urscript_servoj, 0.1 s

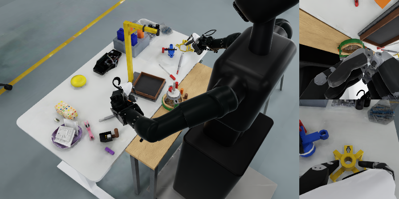R joints 45 -4 56 10 -75 -35 -21, 540 -440 49, 78 15 -61, 19 -98 0, 34, tips -15 117 192, -16 177 201, -26 128 150, -48 134 143, -69 139 137. L joints -51 44 -18 -66 97 -5 -31, 421 196 158, -35 -62 -70, 80 -59 11, 21, tips 57 134 191, 60 178 201, 60 135 146, 80 139 136, 101 145 128. Camera -145 775 1143, 40 -48 -78, -77 -64 0
servoj([0.7870, -0.0629, 0.9722, 0.1794, -1.3156, -0.6032, -0.3655]) # right
rq_move(165) # right
set_thumb([-0.015, 0.117, 0.192]) # right
set_index([-0.016, 0.177, 0.201]) # right
set_middle([-0.026, 0.128, 0.150]) # right
set_ring([-0.048, 0.134, 0.143]) # right
set_little([-0.069, 0.139, 0.137]) # right
servoj([-0.8867, 0.7679, -0.3065, -1.1545, 1.6947, -0.0914, -0.5428]) # left
rq_move(201) # left
set_thumb([0.057, 0.134, 0.191]) # left
set_index([0.060, 0.178, 0.201]) # left
set_middle([0.060, 0.135, 0.146]) # left
set_ring([0.080, 0.139, 0.136]) # left
set_little([0.101, 0.145, 0.128]) # left

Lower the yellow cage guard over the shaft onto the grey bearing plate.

servoj([0.7790, -0.0650, 0.9984, 0.2004, -1.3414, -0.5998, -0.3655]) # right
rq_move(255) # right
set_thumb([-0.015, 0.121, 0.192]) # right
set_index([-0.016, 0.173, 0.200]) # right
rq_move(193) # left
set_thumb([0.057, 0.135, 0.191]) # left
set_index([0.060, 0.177, 0.200]) # left
